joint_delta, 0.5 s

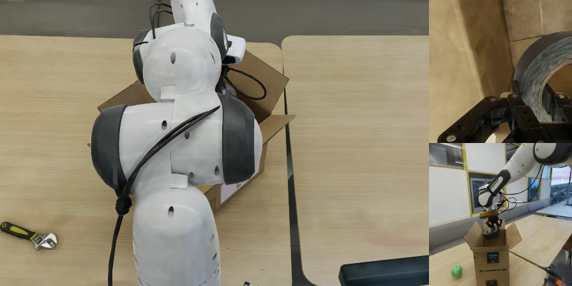R joints 10 20 -7 -107 -11 120 61, 597 -8 303, -11 -22 -97, 78 59 -22, 29. Camera -196 -58 1300, 57 5 -82, 9 -100 0

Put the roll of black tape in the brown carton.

R497493499487499505502471
